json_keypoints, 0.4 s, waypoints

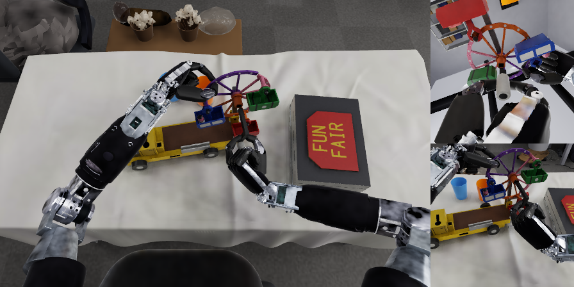R 410 -91 162, 96 11 26, -19 94 27, 9, tips 28 26 141, 16 57 138, 2 26 75, -14 30 76, -32 34 79. L 509 -31 233, 15 -95 -28, 99 16 -1, 5, tips -16 34 137, -5 64 133, 6 33 70, 22 35 69, 39 39 69. Camera 112 -23 772, 42 0 -91, -1 -100 0
{"right": {"points": [295.2, -105.1, 131.3, 413.0, -104.9, 158.4, 407.7, -77.9, 166.2], "thumb": [27.7, 26.1, 140.9], "index": [15.9, 57.3, 138.5], "middle": [1.8, 26.4, 74.8], "ring": [-14.4, 29.6, 76.1], "little": [-31.7, 33.7, 78.9]}, "left": {"points": [490.8, 83.2, 266.0, 521.5, -28.6, 232.7, 497.1, -32.6, 232.9], "thumb": [-15.7, 34.3, 136.9], "index": [-4.8, 63.6, 133.3], "middle": [5.7, 33.1, 69.6], "ring": [22.1, 34.6, 68.6], "little": [38.7, 38.7, 69.4]}}

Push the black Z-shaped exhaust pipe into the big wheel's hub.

{"right": {"points": [297.5, -105.6, 131.4, 414.7, -99.9, 158.3, 410.8, -81.1, 163.7], "thumb": [27.7, 25.9, 141.0], "middle": [1.8, 26.4, 74.7]}, "left": {"points": [490.0, 83.4, 264.7, 520.2, -28.7, 232.5, 498.2, -32.5, 232.6]}}
